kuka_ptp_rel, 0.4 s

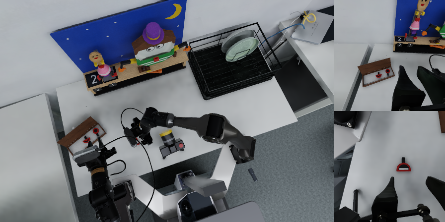R joints 57 125 -100 17 55 -56, 221 152 69, -8 33 -94, 97 26 1, 68. L joints 6 28 -32 -5 35 5, 214 307 264, 89 5 -46, 5 -100 -1, 32. Camera 23 72 1080, 26 -8 -96, -32 -95 0

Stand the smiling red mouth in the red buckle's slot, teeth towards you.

R: PTP_REL {A1 0.04, A2 0.25, A3 0.18, A4 0.07, A5 -0.39, A6 -0.10}
R: GRIP(68.1)
L: PTP_REL {A1 0.88, A2 -0.02, A3 -0.01, A4 -1.45, A5 0.04, A6 1.93}
L: GRIP(33.1)
